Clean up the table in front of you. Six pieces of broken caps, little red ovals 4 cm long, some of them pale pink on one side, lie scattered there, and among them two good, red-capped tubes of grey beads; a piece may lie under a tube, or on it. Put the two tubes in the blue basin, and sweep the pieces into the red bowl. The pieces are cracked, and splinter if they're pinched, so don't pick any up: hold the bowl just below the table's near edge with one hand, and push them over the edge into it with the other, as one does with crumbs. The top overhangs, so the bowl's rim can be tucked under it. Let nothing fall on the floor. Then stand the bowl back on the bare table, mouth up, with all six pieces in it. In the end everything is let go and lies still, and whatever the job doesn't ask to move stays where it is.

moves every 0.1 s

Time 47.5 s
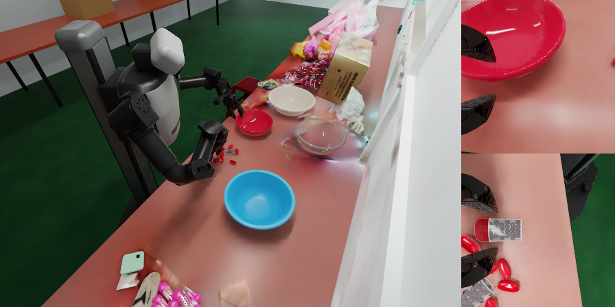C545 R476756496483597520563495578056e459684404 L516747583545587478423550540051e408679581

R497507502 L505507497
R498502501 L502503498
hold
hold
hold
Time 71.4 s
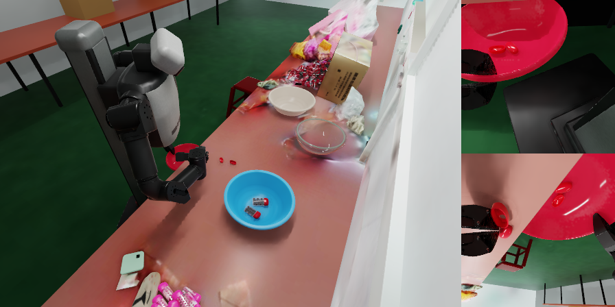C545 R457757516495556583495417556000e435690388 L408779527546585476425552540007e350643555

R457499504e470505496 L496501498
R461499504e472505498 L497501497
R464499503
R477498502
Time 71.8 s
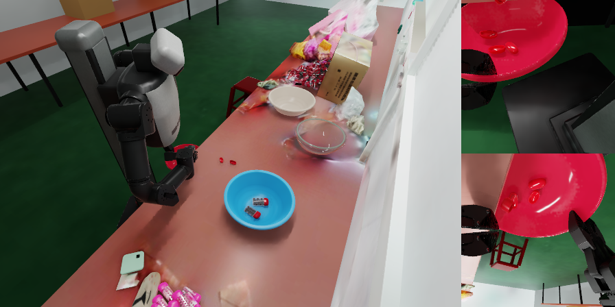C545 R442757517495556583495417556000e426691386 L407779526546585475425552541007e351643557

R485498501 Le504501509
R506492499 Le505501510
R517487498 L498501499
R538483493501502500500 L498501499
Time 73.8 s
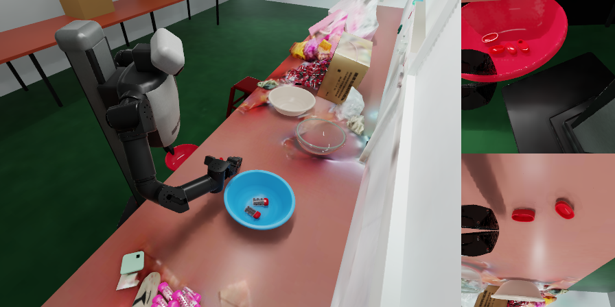C545 R517751487534556576523417551000e438686383 L407780526546586475425552541007e353643561

hold
R502508502 L505500509
R503517504 L511500518
R494518509 L518499528
R486512513 L520498530
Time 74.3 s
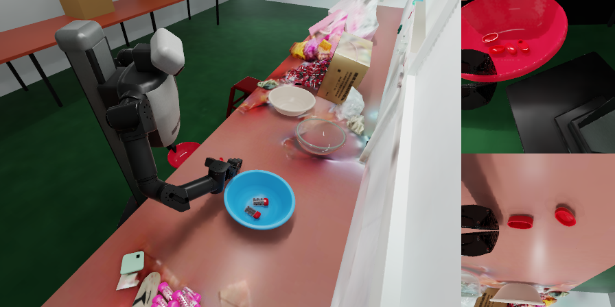C545 R517756489534556575523417551000e438688385 L410780534545586475424551540007e355643565

R474506519 L517499526
R465501524 L513499519
R459500527 L507499509
R458500527 L504499504
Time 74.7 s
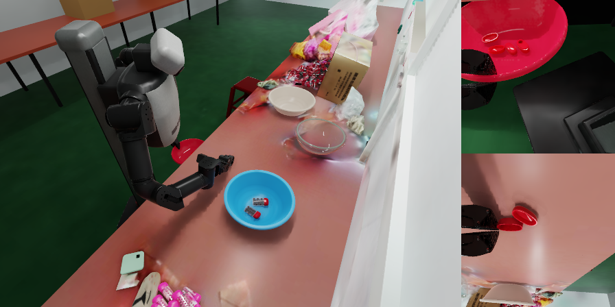C545 R504757498534556575522417552000e431691387 L414780540545586475425551541007e357643569

R459500526
R459499527
R459499527
R459499527
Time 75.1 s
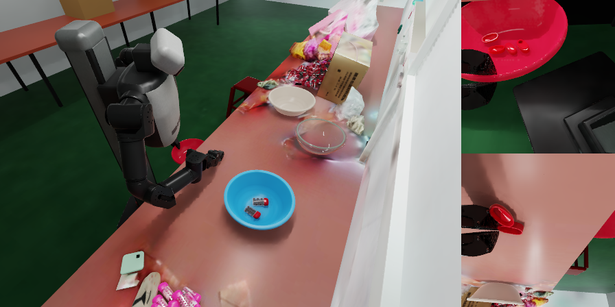C545 R489757507535556575522417552000e421693390 L414780540545586475425552541007e357643569

R459499526
R459499526
R460499526e473505516
R459499527e473504517
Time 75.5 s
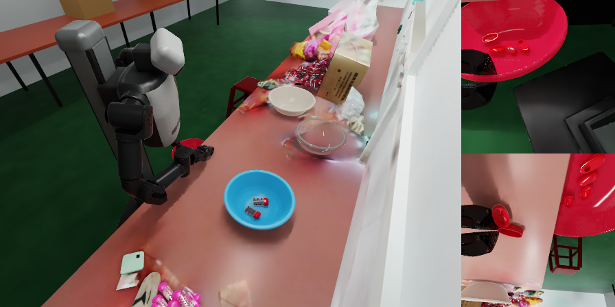C545 R473757517534556575522417552000e412695394 L415779540545586475425552541007e357643569

R462499525
R464499523
R466499522
R467500520
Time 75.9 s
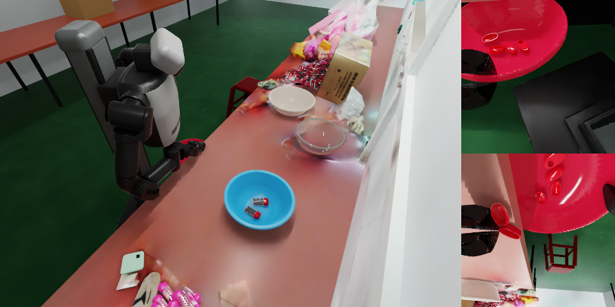C545 R460757525534556576522417551000e404696400 L415779540545586475425552541007e357643569

R473501516
R478501514
R495498503
R508495494
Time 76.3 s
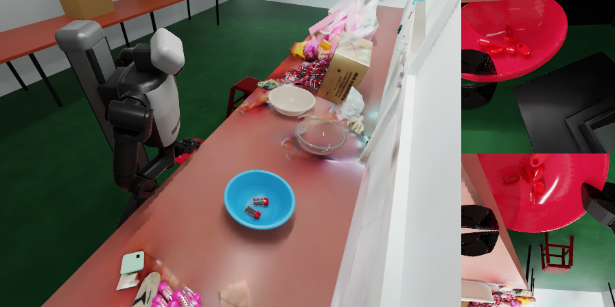C545 R454756529533556576523417551000e402695402 L415779540545586475425552541007e357643569

R527491482
R537487477
R546482468500499499500
R548479462500497499500
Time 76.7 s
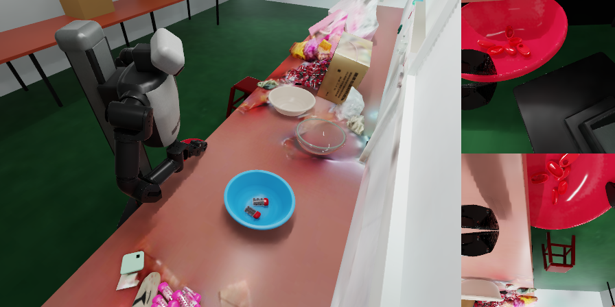C545 R467751519531556577523417551000e409694393 L415779540545586475425552541007e357643569

R545476452500493498500
R537474447500489498500
R535474443499487498500
R535473445499487498500
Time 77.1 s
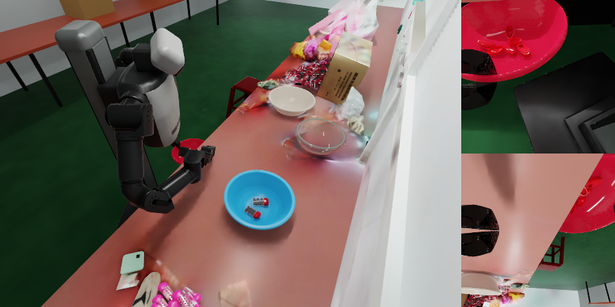C545 R480742499517556581514417554000e424687377 L415779540545586475425552541007e357643569

R532477453500490497500
R527482459500492498500
R517488472499494499500
R515492481499497499500
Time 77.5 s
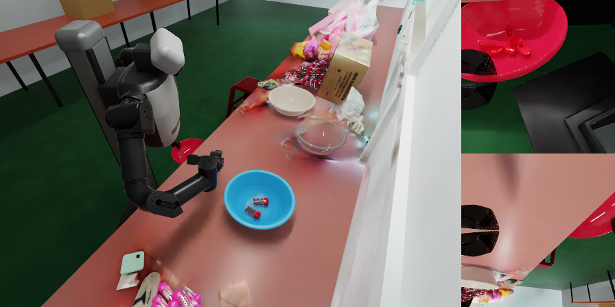C545 R488735485509556582506417555000e434678369 L415779540545586475425552541007e357643569

R505496492
R503499496
hold
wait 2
L492501507
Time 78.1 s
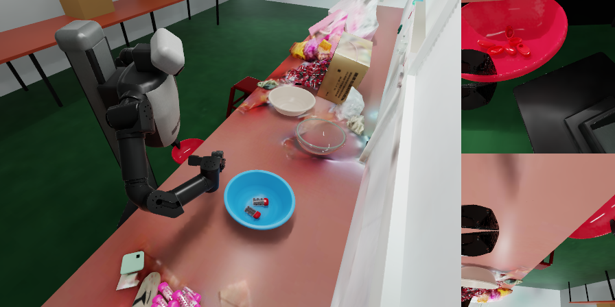C545 R489735484509556582506417556000e435678368 L415779540546585475425552541007e357642569

L484501514
L471503525
L465504530
L462501533
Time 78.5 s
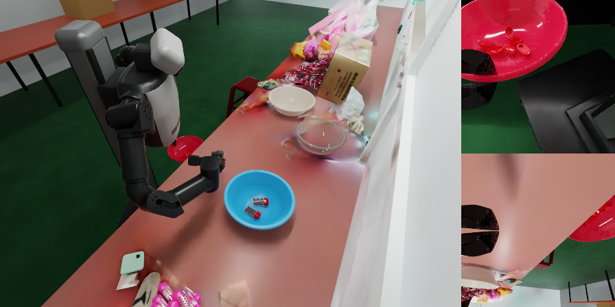C545 R489735484509556582506417556000e435677368 L405779549547585475425553540007e357639571

L464496533
L476478526
L488463519
L499447512
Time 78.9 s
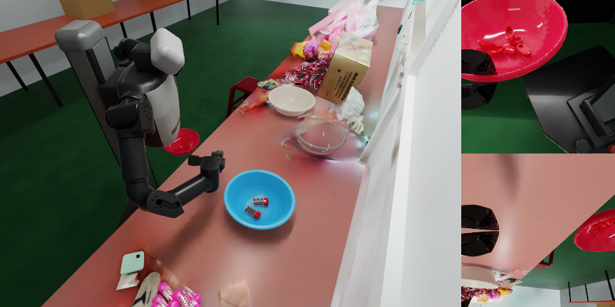C545 R489735484509556582506417556000e435677368 L397769558546585475425552540007e358627574

L503438511
L510437511
L515440510
L533457508501502500494
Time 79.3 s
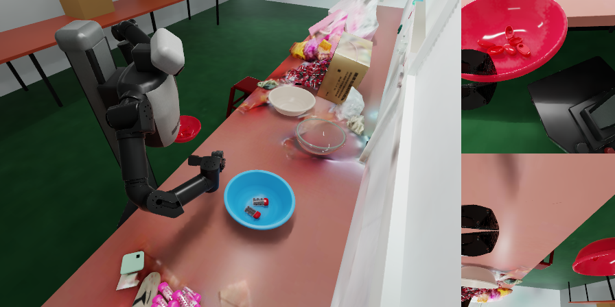C545 R489735484509556582506417556000e435677368 L402745562545586475424552540007e363605578

L547473506
L562488504500503499494
L566497502500503500494e519510523
L570500501500503499494
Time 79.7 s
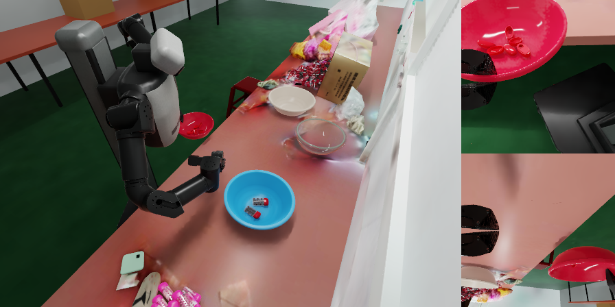C545 R489735484509556582506417556000e435677368 L425741564544586474424550542007e370603584

L572500500500504498494
L571500501500504498494
L571500501501503498494
L571500501501503498494
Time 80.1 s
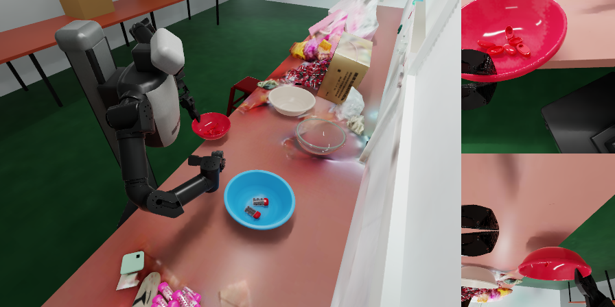C545 R489735484509556582506417556000e435677368 L452742564543586473426551544007e380613594

L571499501500503499494
L571500504e534531519
L571500504501502498494e538530517
L566500504501502498494
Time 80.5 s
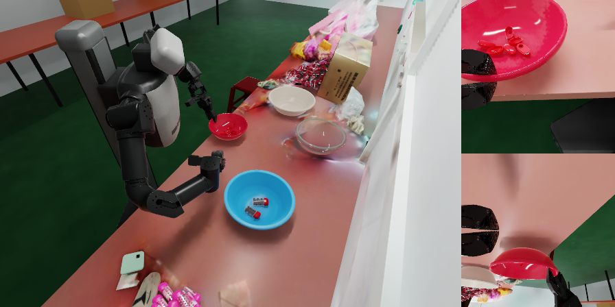C545 R489735484509556582506417556000e435677368 L478742565542586471427551546007e394624602

L560502503
L541509504
L525515504502501499494
L508518503
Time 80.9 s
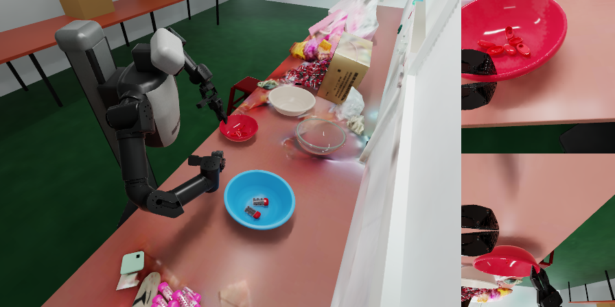C545 R489735484509556583506417556000e435677368 L493746566543586471429552547007e408628606

L502516502
L500510502
L500504503
L500501503
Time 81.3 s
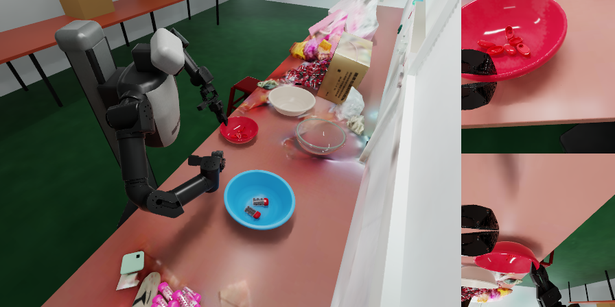C545 R489735484509556583506417556000e435677368 L493749566543586471429552548007e411629606

L500501504
L500501504
L500501504
L500501503
L500501503
L500501503
L500501503
L500501503
L500501503
L500501503
L500501503
L500501502
hold
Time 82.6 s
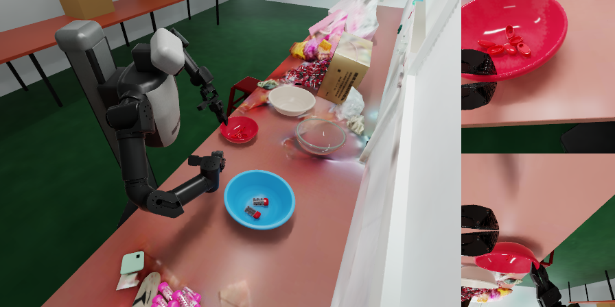C545 R489735484509556583506417556000e435677368 L493749566543586472429551548007e411629606

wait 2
R500500500500500500540 L500500500500500501540
R500500500500500500540 L500500500500500501540
R500500500500500500540 L500499498500501500538
R500500500500500500525 L500499497499501500519
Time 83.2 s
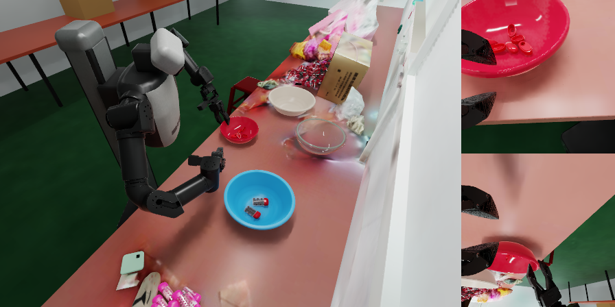C545 R489735484509556583506417556041e435677368 L493750567542586473428550548046e411629606

R500500500500500500514 L500498496499501500508
R500500500500500500506 L501498497
L501498496
L501498496
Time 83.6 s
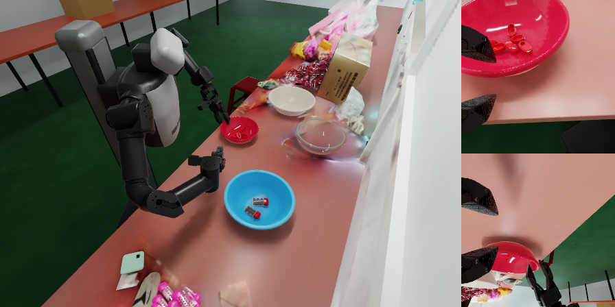C545 R489735484509556583506417556050e435677368 L493750567542586472428550548050e410629606

L501498496
L501498496
L500499496
L500499496
L496491499
L493482502
L488470508
L483461511
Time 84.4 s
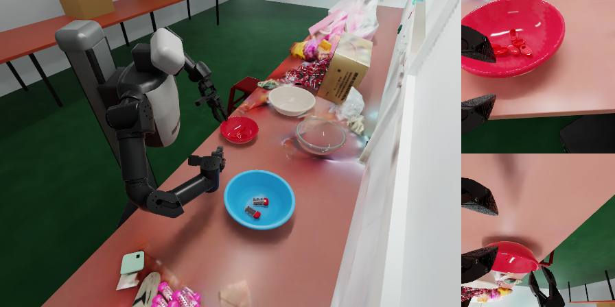C545 R489735484509556583506417556050e435677368 L489741569541587472428550548050e402627604

L483460512
L486463511
L490473507
L493482505
